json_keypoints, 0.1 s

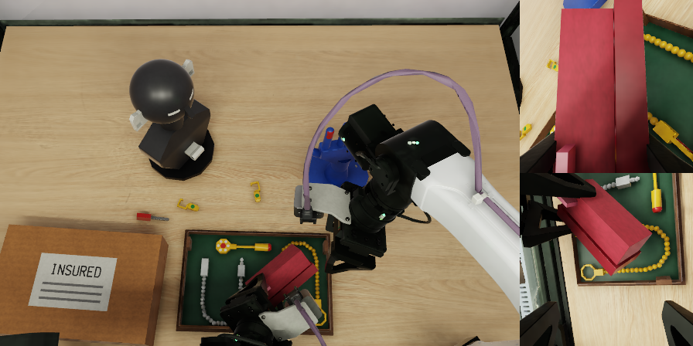R 195 -120 165, -24 38 -89, 94 -13 -31, 70. L 141 -21 79, 75 -23 -61, -62 -55 -56, 47. Camera 6 -1 871, 40 -1 -92, -1 -100 1
{"right": {"points": [223.8, -165.6, 271.5, 152.0, -113.9, 178.6, 237.1, -125.7, 150.4]}, "left": {"points": [50.4, 7.1, 152.2, 120.2, -39.3, 60.0, 161.8, -2.3, 97.2]}}

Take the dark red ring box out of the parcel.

{"right": {"points": [225.8, -166.6, 276.1, 154.5, -114.8, 182.9, 239.6, -126.5, 155.0]}, "left": {"points": [58.8, 7.9, 166.2, 139.5, -46.2, 90.2, 172.6, -21.7, 129.1]}}
